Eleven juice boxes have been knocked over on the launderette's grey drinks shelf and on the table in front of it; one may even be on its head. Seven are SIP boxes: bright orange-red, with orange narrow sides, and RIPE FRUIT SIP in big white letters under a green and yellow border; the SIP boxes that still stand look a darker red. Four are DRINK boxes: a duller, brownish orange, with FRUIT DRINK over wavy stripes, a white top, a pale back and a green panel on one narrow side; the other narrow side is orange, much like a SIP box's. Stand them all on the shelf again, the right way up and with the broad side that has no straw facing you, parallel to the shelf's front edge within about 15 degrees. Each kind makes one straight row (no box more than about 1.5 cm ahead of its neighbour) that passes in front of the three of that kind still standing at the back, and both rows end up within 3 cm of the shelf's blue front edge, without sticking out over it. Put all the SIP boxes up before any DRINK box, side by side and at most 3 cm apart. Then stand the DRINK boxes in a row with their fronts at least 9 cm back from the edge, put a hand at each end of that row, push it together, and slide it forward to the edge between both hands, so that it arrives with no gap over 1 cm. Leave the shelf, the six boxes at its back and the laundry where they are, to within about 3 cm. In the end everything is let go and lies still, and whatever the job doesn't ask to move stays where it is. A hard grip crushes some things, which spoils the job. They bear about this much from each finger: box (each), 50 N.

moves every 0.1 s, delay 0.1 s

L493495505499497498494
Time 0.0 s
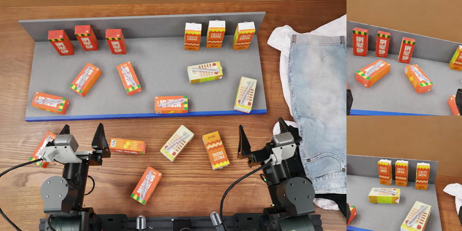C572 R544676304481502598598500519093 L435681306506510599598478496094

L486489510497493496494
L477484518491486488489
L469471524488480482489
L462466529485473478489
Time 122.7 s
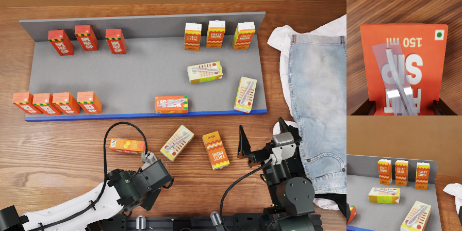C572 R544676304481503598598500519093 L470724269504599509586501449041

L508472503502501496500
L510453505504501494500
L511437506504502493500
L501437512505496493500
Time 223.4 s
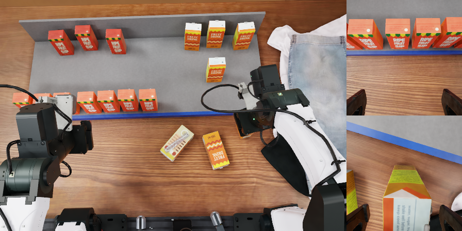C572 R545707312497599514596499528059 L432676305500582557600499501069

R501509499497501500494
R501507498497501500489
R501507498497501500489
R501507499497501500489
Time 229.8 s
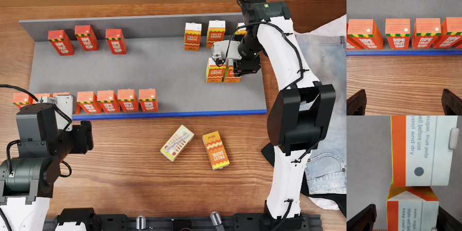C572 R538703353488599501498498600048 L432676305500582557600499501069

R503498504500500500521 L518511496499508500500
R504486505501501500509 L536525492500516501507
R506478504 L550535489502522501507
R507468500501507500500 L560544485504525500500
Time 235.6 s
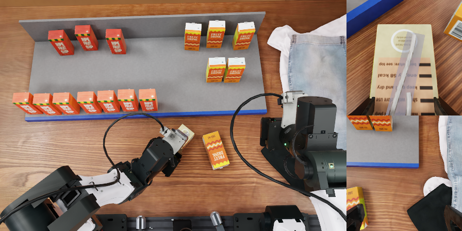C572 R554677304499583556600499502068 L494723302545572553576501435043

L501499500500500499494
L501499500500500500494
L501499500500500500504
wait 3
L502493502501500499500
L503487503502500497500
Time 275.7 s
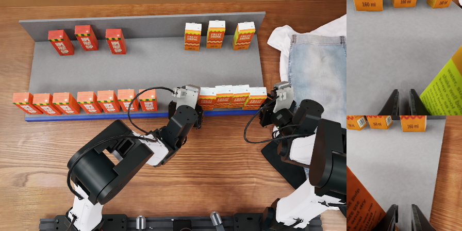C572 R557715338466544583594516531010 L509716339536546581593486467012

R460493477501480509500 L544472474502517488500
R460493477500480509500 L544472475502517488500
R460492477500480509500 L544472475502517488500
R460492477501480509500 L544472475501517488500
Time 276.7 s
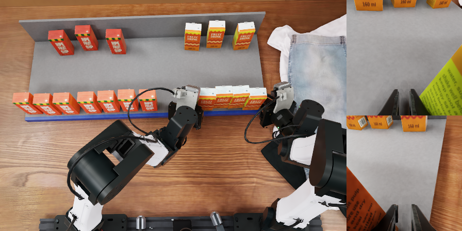C572 R557715338463544582593517532010 L509716338536545582593486467012

R512499500501498500500 L488482498503498495500
R518499500501499499500 L482483500503497496500
R512499496 L488486499502498497500
R502498491501496499500 L494488499501499497500
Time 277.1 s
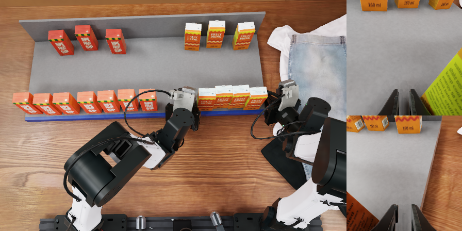C572 R562715339464544583593517531010 L506716338534545582594486469012

R498495482501496499500 L499481494502500497500
R501492474501496499500 L499474490502500497500
R503484462499501499500 L498458483502500497500
R502477456497505499500 L497446478502500496500
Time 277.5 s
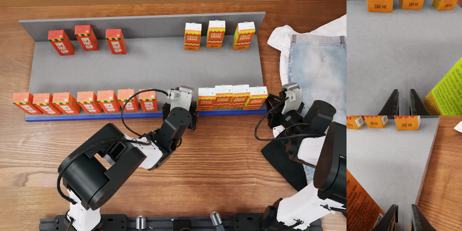C572 R563713331464546581593519530010 L504711336534547581594487469012

R498471458493509498500 L488437471502501497500
R498469465490512496500 L477436467501501499500
R499468470487514493500 L458444467498501504500
R498468474485514492500 L447451468496502507500
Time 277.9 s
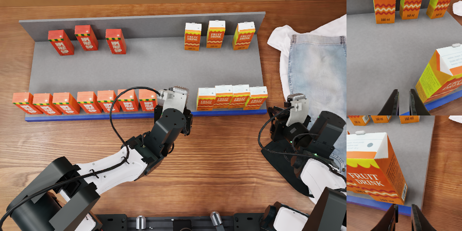C572 R559704318472561574596523517010 L494694325532554578594491468012

R500456479485514488500 L437461470493502509500
R501447481485514484500 L433467473491501510500
R500441478487512480540 L434471475490500508500
R500439475488511478540 L437465479491498506500
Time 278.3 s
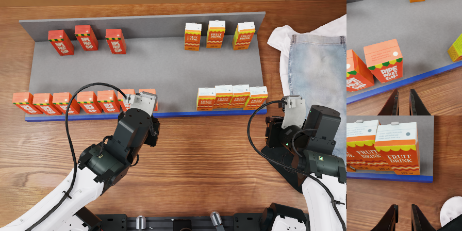C572 R554688308486580558599512508041 L466689314517573566597501474012

R503450480494509482540 L438462482492495502516
R507462488500507488540 L438464483492492501516
R510481493501506493531 L442468484495488499540
R508491495501504496512 L447471485498486498534
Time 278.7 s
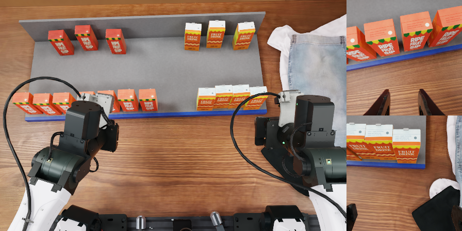C572 R553678305497583555600501504091 L444683308505583556599502488045

R505496497501503497500 L462475490502488498540
R503497497 L475479494504492498533
R503496497 L490484498505497499520
R503496497 L497487500505499499505
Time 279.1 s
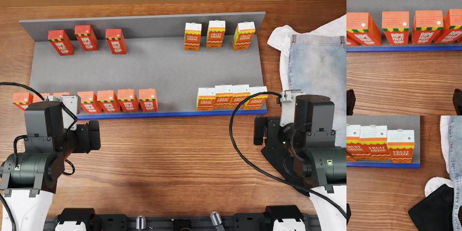C572 R554677304499583555600499502092 L432679305498584554600501502093

R502496497 L502488501505501499500
R501497498 L501488501505501499500
L501488501505500499500
L501488501504500500500
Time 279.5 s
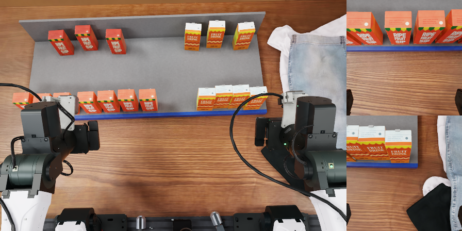C572 R554677304500583556600499501092 L432678305499583555600500501093

L501490501504500500500
L501495501
hold
hold
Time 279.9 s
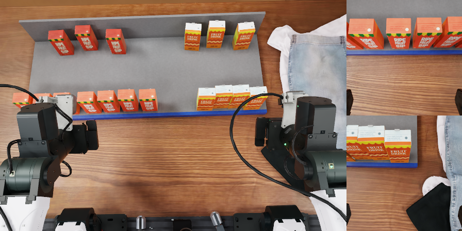C572 R554677304500583556600499501092 L432676305499582557600500501093

hold
hold
hold
hold
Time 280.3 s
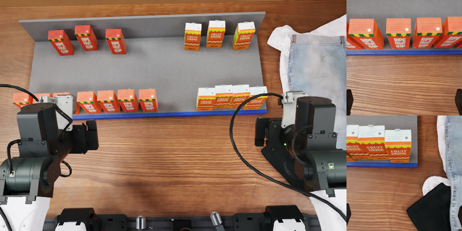C572 R554677304500583556600499501092 L432676305499582557600500501093

hold
hold
hold
hold
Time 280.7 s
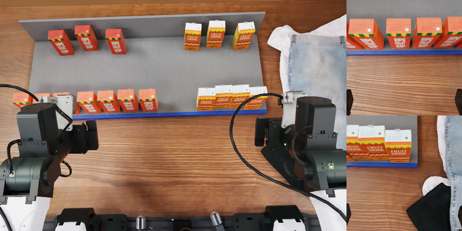C572 R554677304500583556600499501092 L432676305499582557600500501093

hold
hold
hold
hold
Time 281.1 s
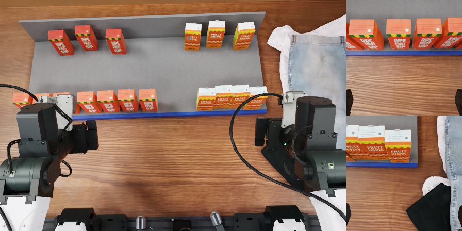C572 R554677304500583556600499501092 L432676305499582557600500502093

done
